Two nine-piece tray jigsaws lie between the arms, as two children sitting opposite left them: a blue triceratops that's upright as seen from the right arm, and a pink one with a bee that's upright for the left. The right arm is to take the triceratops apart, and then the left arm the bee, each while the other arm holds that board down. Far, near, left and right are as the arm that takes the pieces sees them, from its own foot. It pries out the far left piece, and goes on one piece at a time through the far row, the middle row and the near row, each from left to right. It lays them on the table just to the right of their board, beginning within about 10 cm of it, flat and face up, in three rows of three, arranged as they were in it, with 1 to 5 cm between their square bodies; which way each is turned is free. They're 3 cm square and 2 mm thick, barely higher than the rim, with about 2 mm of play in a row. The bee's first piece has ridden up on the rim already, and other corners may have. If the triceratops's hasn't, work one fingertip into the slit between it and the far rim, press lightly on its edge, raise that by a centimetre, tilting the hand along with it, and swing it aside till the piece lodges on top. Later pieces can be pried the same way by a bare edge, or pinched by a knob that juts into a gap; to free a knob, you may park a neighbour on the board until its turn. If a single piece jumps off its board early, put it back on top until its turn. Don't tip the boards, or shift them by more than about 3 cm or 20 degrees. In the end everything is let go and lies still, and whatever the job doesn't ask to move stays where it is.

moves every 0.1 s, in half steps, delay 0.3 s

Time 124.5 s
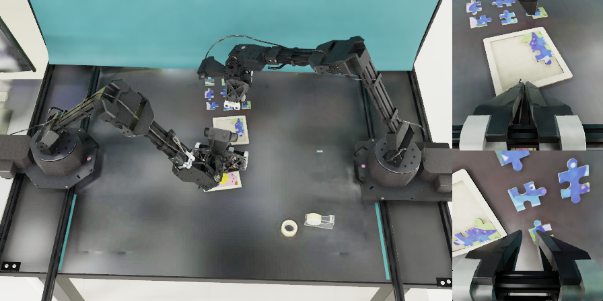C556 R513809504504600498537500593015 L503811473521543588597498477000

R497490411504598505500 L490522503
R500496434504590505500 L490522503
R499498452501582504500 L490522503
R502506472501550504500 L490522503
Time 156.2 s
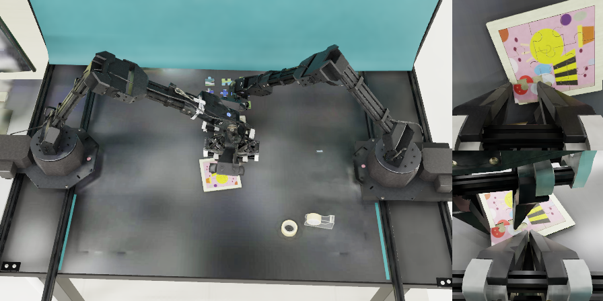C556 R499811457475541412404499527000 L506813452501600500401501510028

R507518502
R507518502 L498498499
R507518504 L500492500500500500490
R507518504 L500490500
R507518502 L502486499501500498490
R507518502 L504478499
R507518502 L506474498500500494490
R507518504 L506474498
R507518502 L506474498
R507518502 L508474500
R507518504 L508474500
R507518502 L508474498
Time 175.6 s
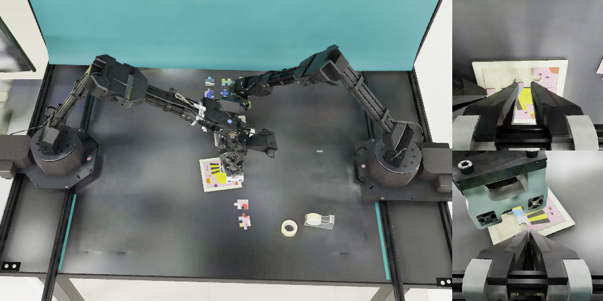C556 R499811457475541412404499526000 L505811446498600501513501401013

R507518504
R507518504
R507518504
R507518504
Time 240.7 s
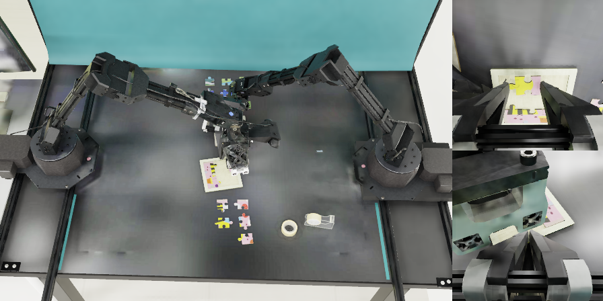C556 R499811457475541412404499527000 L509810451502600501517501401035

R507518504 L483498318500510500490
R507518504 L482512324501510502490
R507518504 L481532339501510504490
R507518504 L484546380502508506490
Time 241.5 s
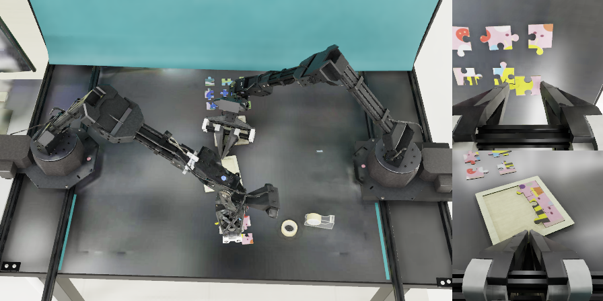C556 R499811457475541412404499527000 L504805398501600500506500400035

R507518504 L492544509
R507518504 L489540512504498505490
R507518504 L489536512504498505490
R507518504 L491532511504500507490
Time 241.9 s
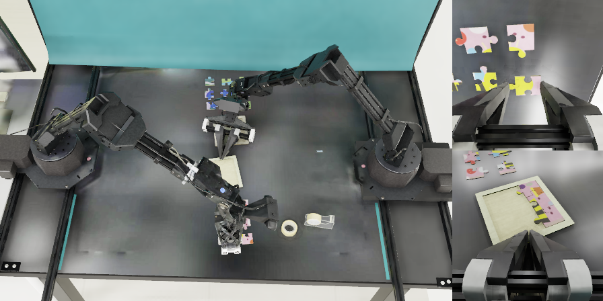C556 R499811457475541412404499527000 L504809394502600500505500400035

R507518504 L491530511504500507490
R507518504 L492528509504500505490
R507518504 L494520508
R507518504 L495514506
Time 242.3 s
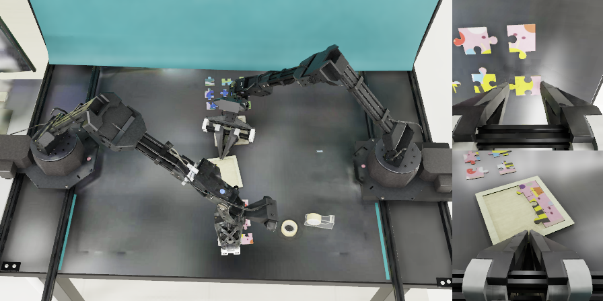C556 R499811457475541412404499527000 L504810395502600500506500400035

R507518504 L497510503
R507518504 L499506502
R507518504
R507518504
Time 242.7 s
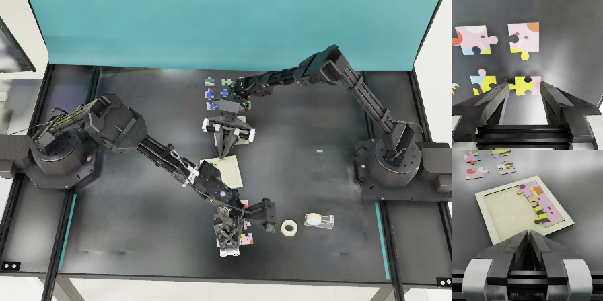C556 R499811457475541412404499527000 L503813395500600501506501400035

R507518504
R507518504
R507518504 L501500502500500500514
R507518504 L501500502500500500508
R507518504 L501500502500500500506
R507518504
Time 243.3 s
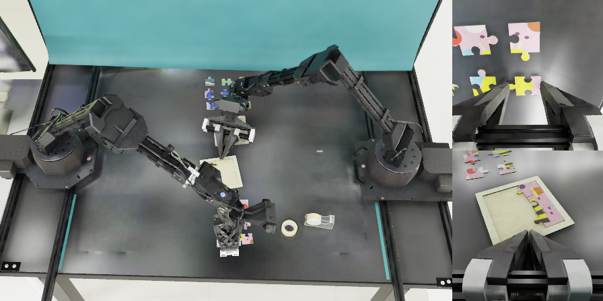C556 R499811457475541412404499527000 L503813395500600501506501400035

R507518504
R507518504
R507518504 L504486499498500499500
R507518504 L507472496496500495500
R507518504 L504460520498498499500
R507518504 L502446543500496500500
R507518504 L498444594500494500470
R507518504 L495448635499492496470
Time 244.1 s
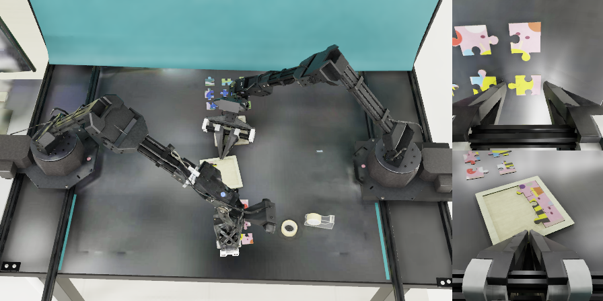C556 R499811457475541412404499527000 L503813396499600501506501400043

R507518504 L493460671499490496481
R507518504 L492468688498490494500
R507518504 L488480681499490496500
R507518504 L486488668499492496500
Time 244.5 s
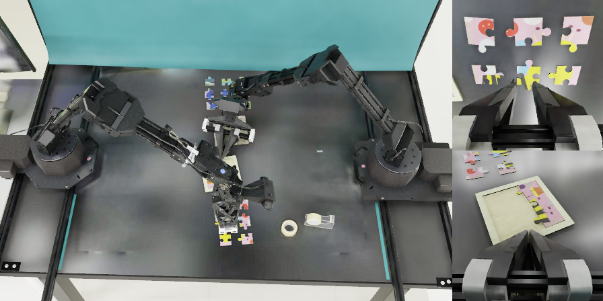C556 R499811457475541412404499527000 L501808413497600502509502400016

R507518504 L490494624499494496500
R507518504 L493498590498494494500
R507518504 L492506546
R507518504 L493510519
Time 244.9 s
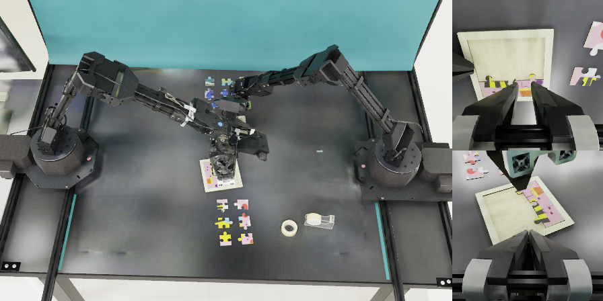C556 R499811457475541412404499527000 L499808444497600501515502401014

R507518504 L497502503
R507518504 L502494499
R507518504 L503490497
R507518504 L501490498
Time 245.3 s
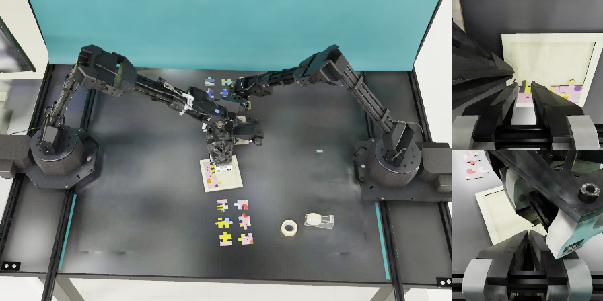C556 R499811457475541412404499527000 L497811454498600501517501401014

R507518504 L503488497
R507518504 L504488499
R507518504 L501492498
R507518504 L501494498
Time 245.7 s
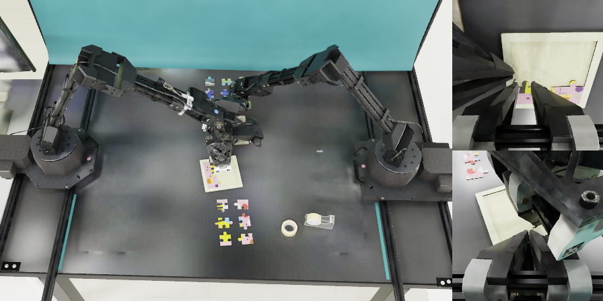C556 R499811457475541412404499527000 L496811454498600501517501401014

R507518504 L501498498
R507518504
R507518504
R507518504
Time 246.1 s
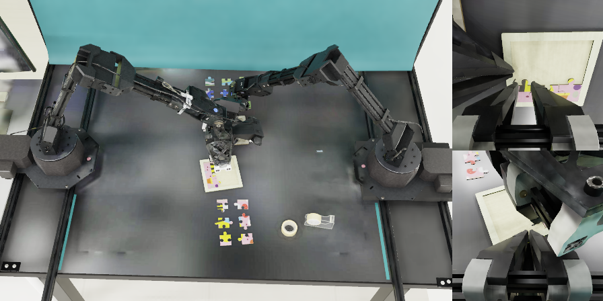C556 R499811457475541412404499527000 L497810454499600501517501401014

R507518504
R507518504 L499508502
R507518504 L499514502
R507518504 L495520504
R507518504 L492520502
R507518504 L495520504
R507518504 L494522502
R507518504 L495520504
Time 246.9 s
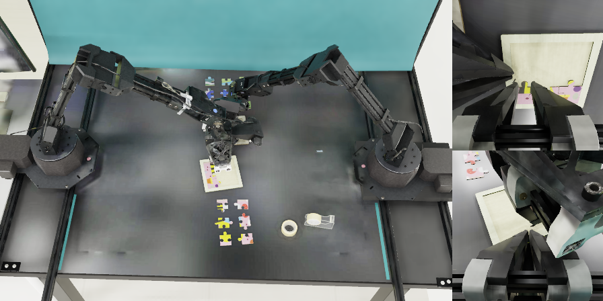C556 R499811457475541412404499527000 L497811454500600501517501401014

R507518504 L492520502
R507518504 L492518502
R507518504 L493518504
R507518504 L492518502
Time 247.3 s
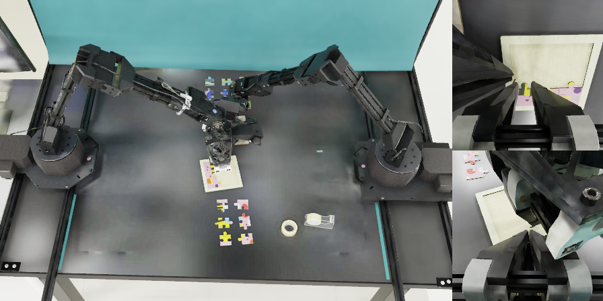C556 R499811457475541412404499527000 L497811454501600501516500401014

R507518504 L492518502
R507518504 L492518502
R507518504 L494512502
R507518504 L497506503
R507518504 L499502502
R507518504 L499502504
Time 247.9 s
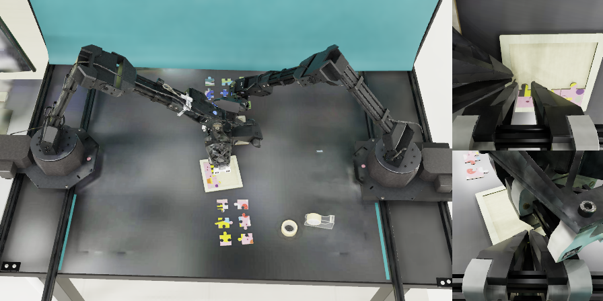C556 R499811457475541412404499527000 L496813454500600500516500401014

R507518504 L499502504
R507518504 L499502502
R507518504 L499502504
R507518504 L499502502
R507518504 L501502502
R507518504 L499502502
R507518504 L501502502
R507518504
R507518504 L501500502
R507518504 L501498502
R507518504 L501500502
R507518504
R507518504 L501500502501500502488
R507518504 L501500502501500502488
R507518504 L501500502500500500495
R507518504
